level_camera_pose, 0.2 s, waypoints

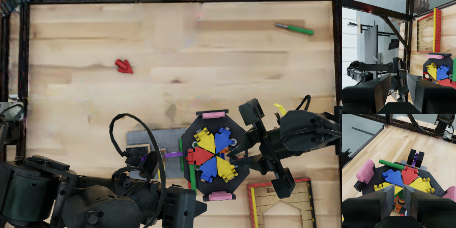R 104 648 -54, -76 57 -31, -41 -5 91, 13. L 20 508 -118, 84 51 -17, -53 85 -5, 26. Camera 870, -3 100 5, 100 3 0
R526662237424557469459495591013 L505627220584551483447585495026

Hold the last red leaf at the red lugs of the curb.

R526662237424557469459495591012 L507641236577563491436576488026
